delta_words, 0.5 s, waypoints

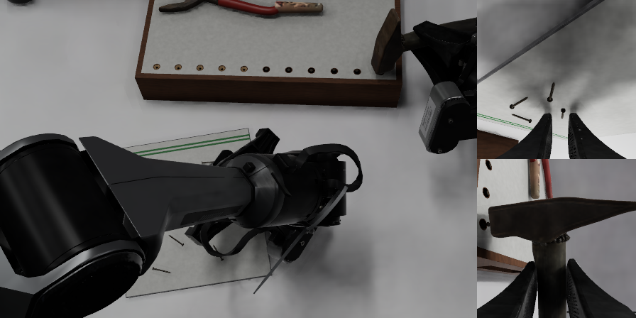R 156 607 441, -58 18 80, 7 -96 26, 21. L -98 687 312, -54 75 38, -56 1 -83, 11. Camera 707, -8 89 45, 100 9 0

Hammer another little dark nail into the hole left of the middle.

R down 26 near 11 tipaway 1 tipright 6 close 21 L left 3 down 5 tipleft 1 open 1
